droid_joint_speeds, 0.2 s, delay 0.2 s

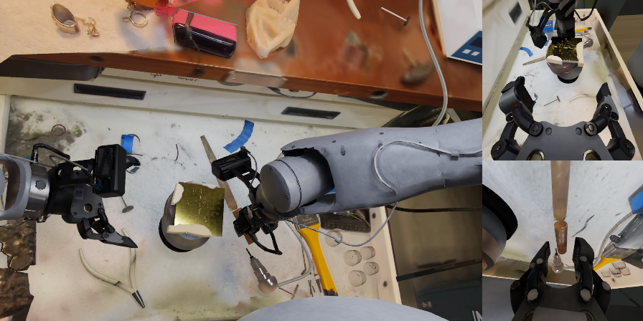R joints -168 77 128 -97 50 34 28, 291 -99 23, -10 -1 -100, 43 -90 -3, 45. L joints 52 -31 -20 -90 71 -43 31, 303 125 121, 1 -94 -34, -100 -1 0, 120. Camera 121 212 853, 33 -32 -89, -5 -94 33

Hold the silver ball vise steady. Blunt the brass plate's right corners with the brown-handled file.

[0.71, -0.13, -0.04, -0.56, 0.31, 0.01, 0.07, 0.63, 0.00, 0.00, 0.00, 0.00, 0.00, 0.00, 0.00, 0.00]
